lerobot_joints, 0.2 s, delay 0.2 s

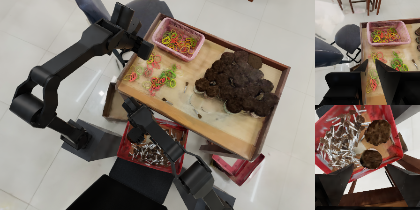R joints 66 136 98 -54 0 -95, 176 84 106, -1 -4 -100, 33 94 -4, 83. L joints -6 98 78 -33 1 0, 450 258 307, 59 -8 -80, -12 -99 1, 17. Camera 106 10 921, 22 9 -97, 44 -90 1
{"right_j1.pos": 66.1, "right_j2.pos": 135.9, "right_j3.pos": 97.8, "right_j4.pos": -53.9, "right_j5.pos": 0.4, "right_j6.pos": -94.7, "right_grip.pos": 97, "left_j1.pos": -6.2, "left_j2.pos": 98.3, "left_j3.pos": 78.1, "left_j4.pos": -33.0, "left_j5.pos": 0.8, "left_j6.pos": 0.2, "left_grip.pos": 19}

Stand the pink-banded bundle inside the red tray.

{"right_j1.pos": 65.9, "right_j2.pos": 118.3, "right_j3.pos": 82.9, "right_j4.pos": -56.6, "right_j5.pos": 0.4, "right_j6.pos": -94.9, "right_grip.pos": 97, "left_j1.pos": -6.2, "left_j2.pos": 98.3, "left_j3.pos": 78.1, "left_j4.pos": -33.0, "left_j5.pos": 0.8, "left_j6.pos": 0.2, "left_grip.pos": 20}
